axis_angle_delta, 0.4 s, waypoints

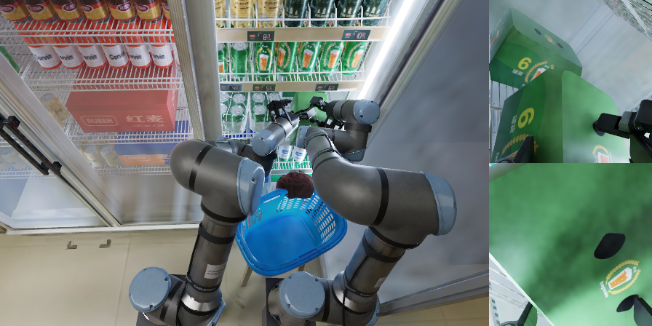R 688 -336 121, 68 22 -70, 24 83 50, 88. L 669 -263 137, 79 -55 -29, -26 -71 65, 88. Camera -135 -36 984, 54 0 -84, 3 -100 2

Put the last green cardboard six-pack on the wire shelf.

right position: 0.7 0.9 -0.3; rotation: 0.60 -0.25 0.76 1.2
left position: 0.1 -0.6 -0.4; rotation: 0.41 -0.64 -0.65 0.8
